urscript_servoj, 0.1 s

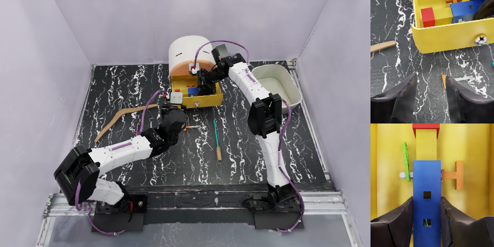R joints 21 140 136 -62 -46 -64, 474 -16 129, 0 76 -64, 99 7 8, 32. L joints -50 80 46 6 -43 -17, 324 84 173, 94 -7 -34, -8 -100 -3, 40. Camera -178 25 951, 50 2 -86, 0 -100 -3
servoj([0.3621, 2.4454, 2.3788, -1.0818, -0.8050, -1.1219]) # right
rq_move(165) # right
servoj([-0.8792, 1.3876, 0.8105, 0.1046, -0.7472, -0.2992]) # left
rq_move(144) # left

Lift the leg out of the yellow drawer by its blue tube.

servoj([0.3613, 2.4504, 2.4282, -1.1264, -0.8049, -1.1237]) # right
rq_move(255) # right
rq_move(142) # left
